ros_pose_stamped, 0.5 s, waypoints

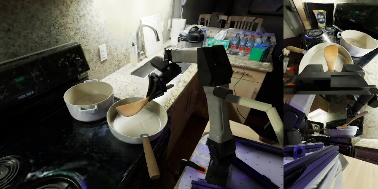R 363 -109 174, 45 77 -45, 87 -49 3, 16. Camera 65 471 629, 42 -72 -55, -86 -51 0
pose: {position: {x: 0.3633, y: -0.1091, z: 0.1743}, orientation: {x: -0.732, y: -0.437, z: -0.459, w: 0.250}}
gripper: {position: 0.0160}

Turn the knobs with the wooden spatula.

pose: {position: {x: 0.3514, y: -0.1045, z: 0.1759}, orientation: {x: -0.737, y: -0.444, z: -0.439, w: 0.257}}
gripper: {position: 0.0000}
